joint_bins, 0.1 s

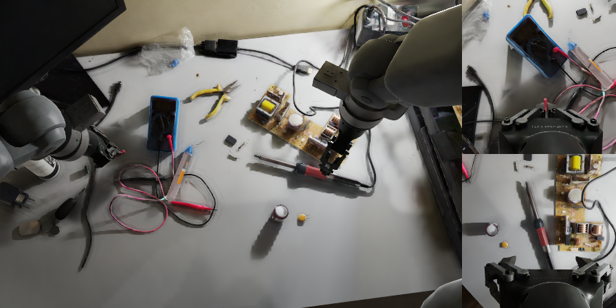R joints -115 -73 36 109 113 -25 -16, 375 -249 129, -6 3 -100, 76 -64 -6, 101. L joints -23 -32 91 -102 -64 41 15, 457 198 65, 18 -26 -95, -89 -46 -5, 5. Camera 88 -4 999, 34 -4 -94, -12 -99 0

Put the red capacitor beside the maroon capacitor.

128 128 128 128 128 128 128 255 125 122 132 124 112 129 112 0
